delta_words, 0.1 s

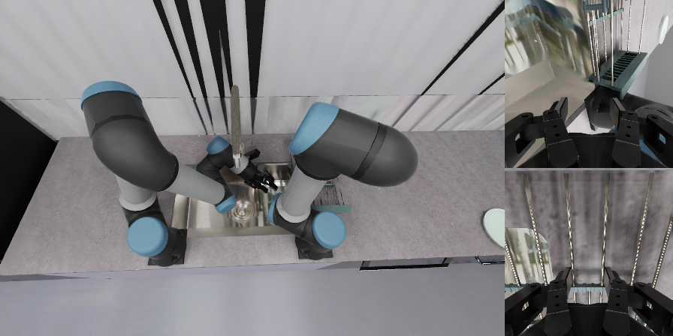R 319 908 524, -3 98 -17, 100 4 4, 38. L 83 818 362, 72 62 -32, 61 -78 -16, 50. Camera 944, 1 87 49, 100 -2 0

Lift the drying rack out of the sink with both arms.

R right 66 away 4 tipright 1 close 38 L left 41 up 7 away 9 tipaway 7 cw 2 tipright 8 open 1
